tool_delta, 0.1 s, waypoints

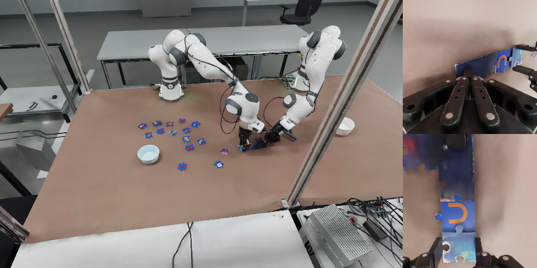R 246 969 930, 1 100 0, 21 0 -98, 44. L 378 971 958, -56 83 -8, -82 -57 -12, 0. Camera 987, 0 68 73, 100 0 0

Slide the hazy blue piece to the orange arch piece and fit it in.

R500500500500501500507 L500499506500499499499
